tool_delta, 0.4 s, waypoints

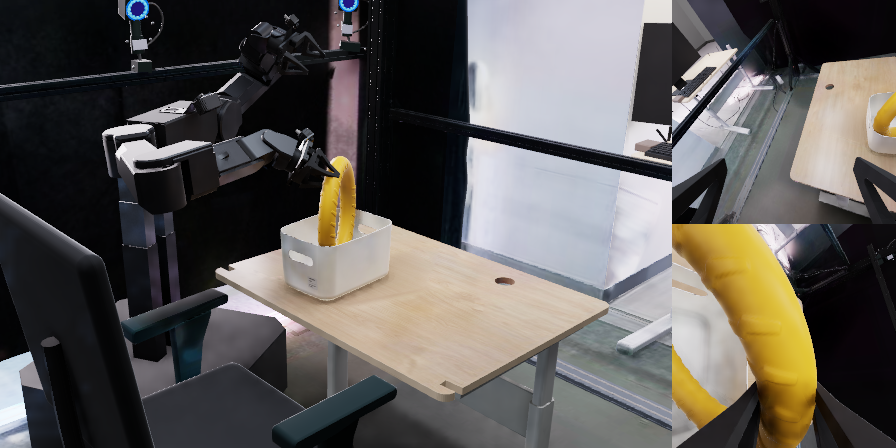R -10 520 1730, 89 46 5, 42 -75 -52, 35. L -64 320 2183, 86 40 -31, -45 31 -84, 99. Camera 804, 0 34 94, 100 0 0

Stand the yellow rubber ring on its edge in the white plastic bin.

R490483506502499500465
